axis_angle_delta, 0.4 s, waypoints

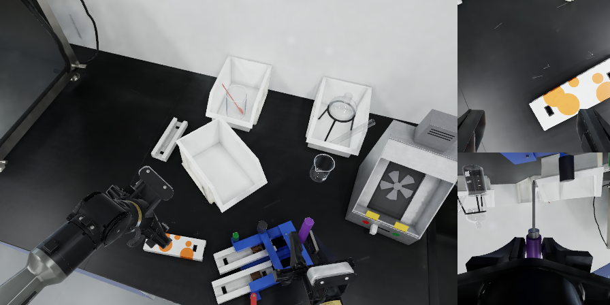R 400 -100 159, 88 47 -10, -46 88 10, 18. L 349 226 153, 37 3 -93, -39 -90 -19, 65. Camera 171 -8 790, 51 16 -84, 30 -95 1

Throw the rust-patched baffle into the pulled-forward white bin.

right position: 0.0 0.0 0.0; rotation: -0.53 0.58 0.62 0.1; gripper: 0.0
left position: -1.4 -1.2 -4.1; rotation: 0.12 0.46 -0.88 20.4; gripper: 6.6
